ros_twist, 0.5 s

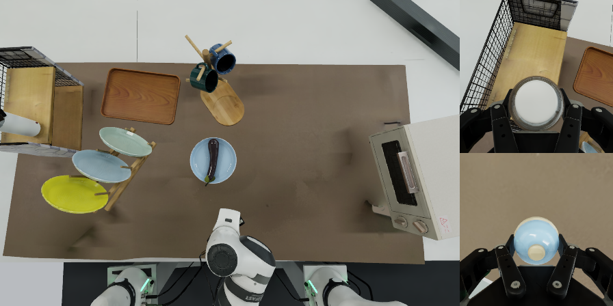R 262 9 21, 0 0 -100, 57 -82 0, 64. L 612 645 304, 56 16 -81, 27 -96 0, 60. Camera 444 -6 866, 12 0 -99, 0 -100 0

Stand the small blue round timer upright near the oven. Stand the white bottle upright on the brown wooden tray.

right_twist: {linear: {x: 0.035, y: -0.113, z: 0.046}, angular: {x: 0.00, y: 0.00, z: 0.05}}
right_gripper: {position: 0.024}
left_twist: {linear: {x: 0.030, y: -0.123, z: 0.019}, angular: {x: 0.01, y: 0.00, z: -0.05}}
left_gripper: {position: 0.020}
